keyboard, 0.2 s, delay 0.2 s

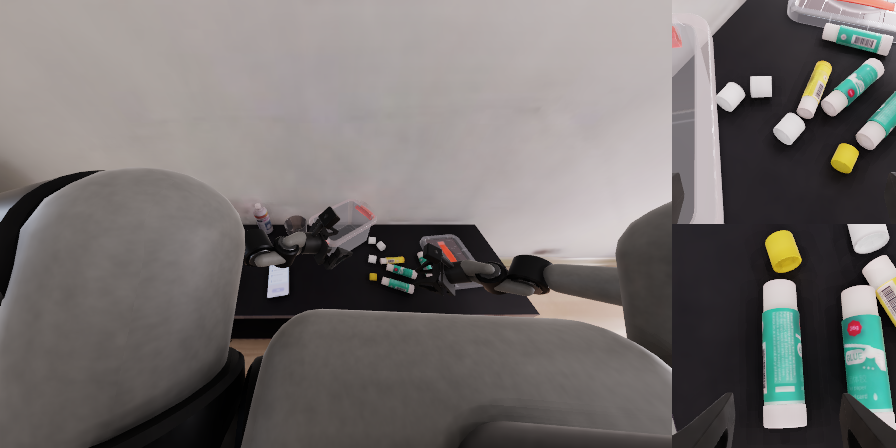R 257 531 285, -63 73 25, 37 0 93, 47. L 18 443 351, 79 48 38, 43 0 -90, 89. Base. Camera 623, 0 72 70, 100 0 0

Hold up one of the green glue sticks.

R> a3 f5 k1 l1 L> x1
